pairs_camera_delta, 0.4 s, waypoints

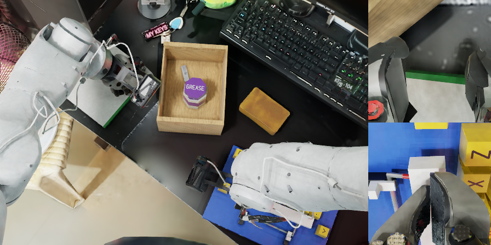R 132 157 1006, 0 26 96, 41 -88 24, 0. L -96 -89 1094, 56 24 79, -58 80 17, 35. Camera 1079, 0 -26 -97

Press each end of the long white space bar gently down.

R: position x=-1 y=+2 z=+10 rotation rx=+0.1 ry=+0.0 rz=+0.0 | L: position x=+0 y=+0 z=+0 rotation rx=+0.0 ry=+0.0 rz=+0.1 grip=+1
